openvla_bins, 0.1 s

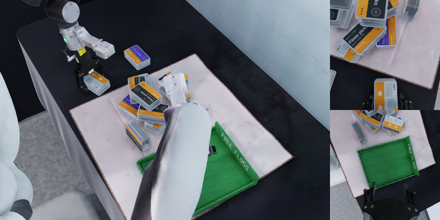R 58 102 842, 10 25 96, 98 -21 -5, 69. L -233 -95 1227, 22 73 65, -62 62 -49, 66. Camera 932, 0 -61 -79

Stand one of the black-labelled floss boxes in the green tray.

128 128 128 128 128 128 255 128 127 127 128 128 127 255
